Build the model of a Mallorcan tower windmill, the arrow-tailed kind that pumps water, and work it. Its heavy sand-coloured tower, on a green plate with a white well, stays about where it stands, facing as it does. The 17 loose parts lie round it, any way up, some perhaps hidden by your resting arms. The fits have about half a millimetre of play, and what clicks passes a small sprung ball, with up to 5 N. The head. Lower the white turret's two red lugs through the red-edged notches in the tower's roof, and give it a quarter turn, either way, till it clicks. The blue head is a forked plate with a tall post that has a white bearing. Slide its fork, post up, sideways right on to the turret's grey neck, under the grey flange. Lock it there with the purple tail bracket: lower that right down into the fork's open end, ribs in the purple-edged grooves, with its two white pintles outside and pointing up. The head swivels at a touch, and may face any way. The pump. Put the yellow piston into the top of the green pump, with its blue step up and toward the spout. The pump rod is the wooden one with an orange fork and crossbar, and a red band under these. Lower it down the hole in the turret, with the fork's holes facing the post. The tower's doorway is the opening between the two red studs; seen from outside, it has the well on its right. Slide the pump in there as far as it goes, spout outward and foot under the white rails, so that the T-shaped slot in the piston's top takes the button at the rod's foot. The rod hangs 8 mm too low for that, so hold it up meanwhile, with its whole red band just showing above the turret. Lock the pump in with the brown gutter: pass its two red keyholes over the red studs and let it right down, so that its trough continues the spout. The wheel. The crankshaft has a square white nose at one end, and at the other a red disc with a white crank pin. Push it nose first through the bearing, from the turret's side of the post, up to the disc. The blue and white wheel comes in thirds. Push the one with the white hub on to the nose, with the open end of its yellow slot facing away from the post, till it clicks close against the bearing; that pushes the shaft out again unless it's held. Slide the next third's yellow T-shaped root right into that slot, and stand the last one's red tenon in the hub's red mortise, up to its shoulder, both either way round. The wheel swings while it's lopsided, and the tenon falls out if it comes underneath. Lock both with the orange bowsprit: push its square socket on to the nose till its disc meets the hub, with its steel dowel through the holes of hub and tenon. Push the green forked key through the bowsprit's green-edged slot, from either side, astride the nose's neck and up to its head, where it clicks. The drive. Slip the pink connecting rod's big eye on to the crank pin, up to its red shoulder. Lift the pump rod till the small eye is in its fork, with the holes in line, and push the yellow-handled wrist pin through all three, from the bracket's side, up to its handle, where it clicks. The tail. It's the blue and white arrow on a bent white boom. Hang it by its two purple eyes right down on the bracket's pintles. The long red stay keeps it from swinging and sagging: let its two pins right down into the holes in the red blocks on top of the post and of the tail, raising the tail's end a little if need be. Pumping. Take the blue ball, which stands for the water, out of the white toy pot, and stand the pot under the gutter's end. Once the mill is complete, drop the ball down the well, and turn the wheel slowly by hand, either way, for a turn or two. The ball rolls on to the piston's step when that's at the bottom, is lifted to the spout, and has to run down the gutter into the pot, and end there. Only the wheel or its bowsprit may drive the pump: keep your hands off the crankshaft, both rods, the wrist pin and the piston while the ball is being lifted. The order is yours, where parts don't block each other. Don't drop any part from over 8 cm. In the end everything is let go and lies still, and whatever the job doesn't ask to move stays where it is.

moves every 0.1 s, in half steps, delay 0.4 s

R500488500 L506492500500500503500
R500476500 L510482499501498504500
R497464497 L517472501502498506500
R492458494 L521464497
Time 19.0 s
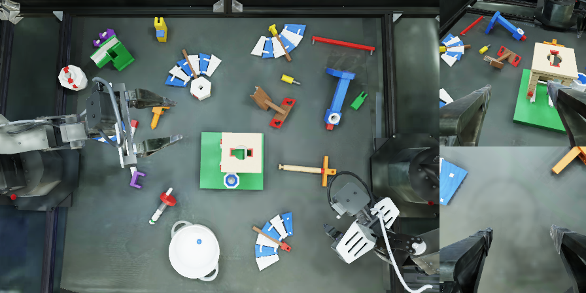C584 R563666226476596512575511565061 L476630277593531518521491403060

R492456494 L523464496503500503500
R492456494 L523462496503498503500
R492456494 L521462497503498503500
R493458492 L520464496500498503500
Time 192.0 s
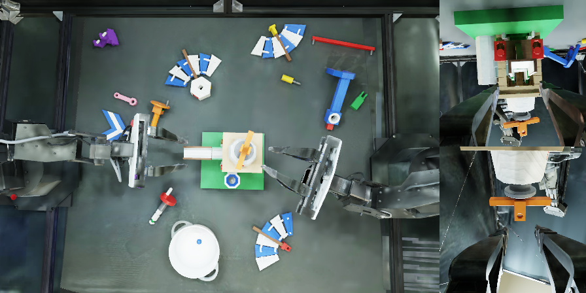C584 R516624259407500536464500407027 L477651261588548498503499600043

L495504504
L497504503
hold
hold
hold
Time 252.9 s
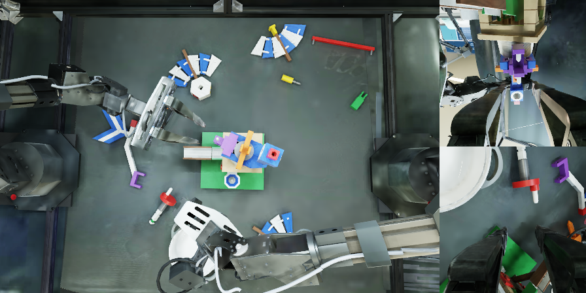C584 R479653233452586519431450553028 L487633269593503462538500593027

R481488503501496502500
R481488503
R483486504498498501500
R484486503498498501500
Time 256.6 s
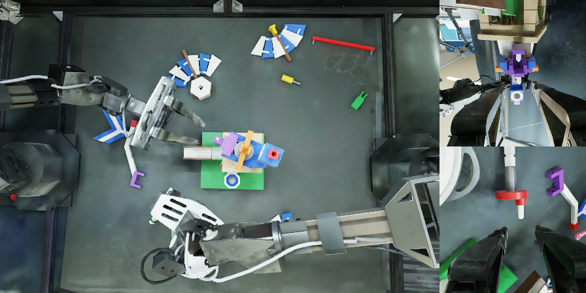C584 R469657237455587520425451544028 L487633269593503463538500593027

R495538504
R495538504
R496536501
R496538501
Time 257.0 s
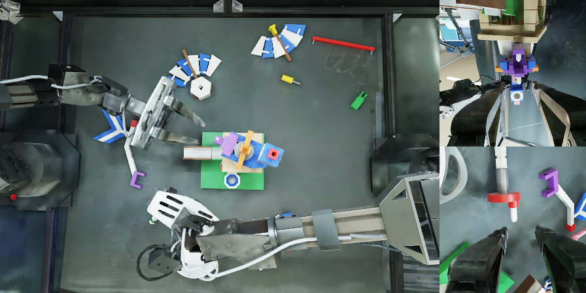C584 R467658238454586520426450544028 L487633269593503463538500593027

R497536503
R497536505
R498532504
R497534503
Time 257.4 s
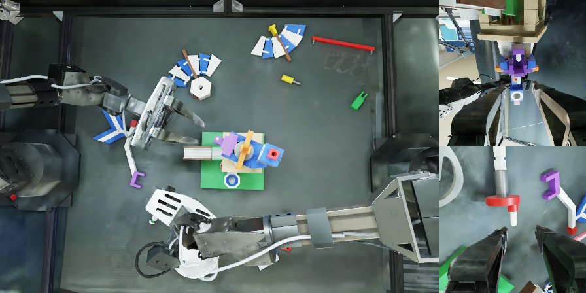C584 R465660238454586520426450544028 L487633269593503463538500593027

R498532504
R498534501
R497532503
R498534504
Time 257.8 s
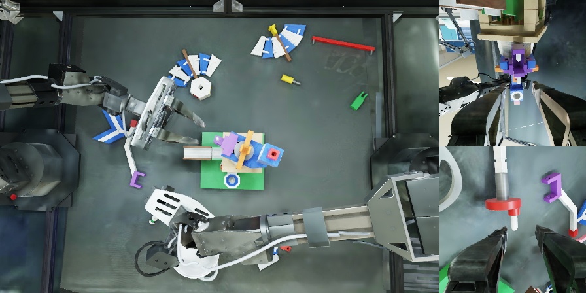C584 R465661239454586520426450544028 L487633269593503463538500593027

R500532503
R500532503
R500532503
R498532504
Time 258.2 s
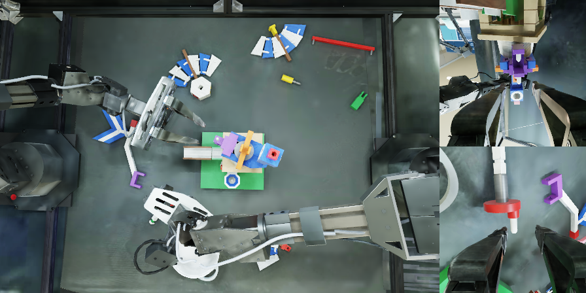C584 R464663239454586520426450544028 L487633269593503463538500593027

R500532503
R501530502
R503528503
R504526502
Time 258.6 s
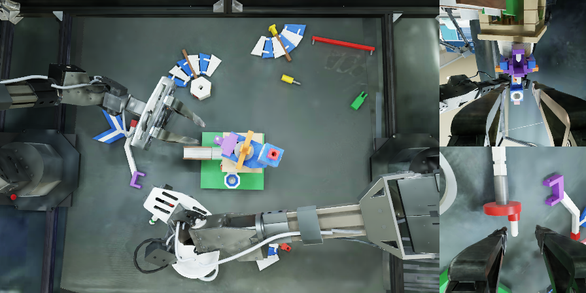C584 R463664239454586520426450544028 L487633269593503463538500593027

R503518503
R503512503500498497479
R501508502499500498479
R501506502499500498490
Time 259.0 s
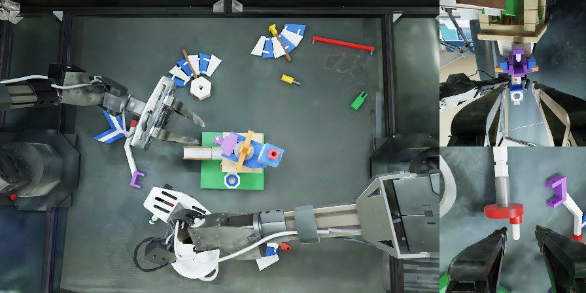C584 R463666239454587520425451544028 L487633269593503463538500593027

R502502499
R502504499
hold
R502504499500500500493
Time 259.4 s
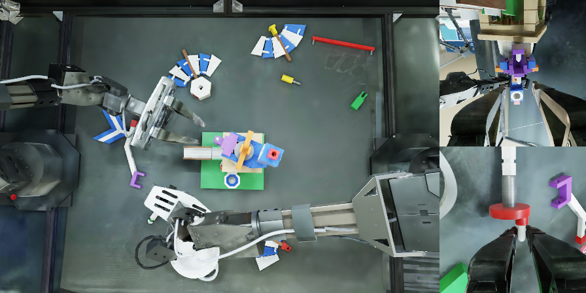C584 R463667240455587520424451544008 L487633269593503463538500593027

R503504500500500500493
R502504499500500500493
hold
hold
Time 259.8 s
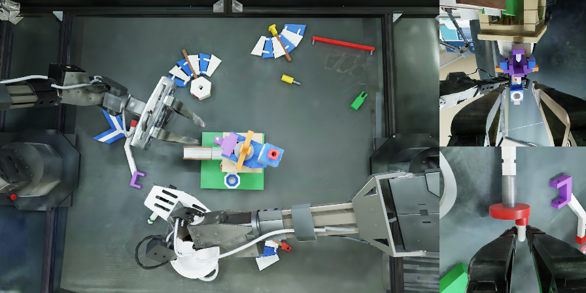C584 R463667240455587520424451544008 L487633269593503463538500593027

hold
hold
hold
hold
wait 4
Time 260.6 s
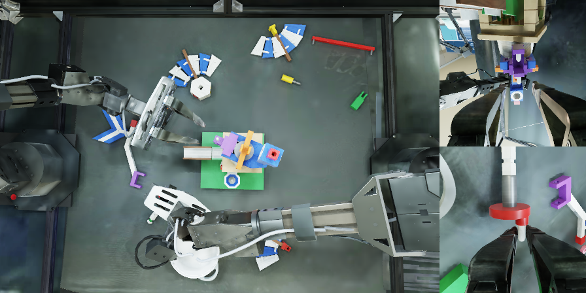C584 R463667240455587520425451544007 L487633269593503463538500593027

hold
R501488502
R502476499
R501474502
R500464500
R497452500
R493440498
R488430495500498506493
R485428498499498508493
R489428491499498514493
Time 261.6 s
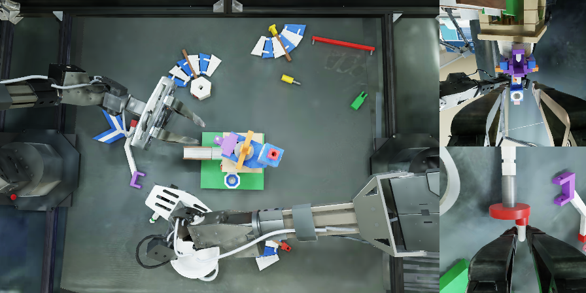C584 R465667240458588520424453544007 L487633269593503463538500593027

R495430486497496518493
R503430479496496520493
R505434472496494520493
R506436471497494521493
